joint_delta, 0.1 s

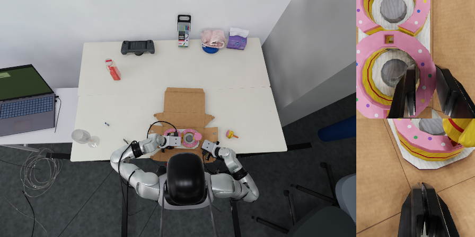R joints 10 -49 5 -40 11 42 46, 180 -117 13, 31 61 -73, 89 -46 -1, 0. L joints -57 58 -57 -34 -30 55 -43, 198 46 39, -6 -48 -87, -100 8 2, 20. Camera 34 27 1016, 31 -1 -95, -4 -100 0

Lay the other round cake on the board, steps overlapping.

R501499499504497507496500 L505489489511516489510480
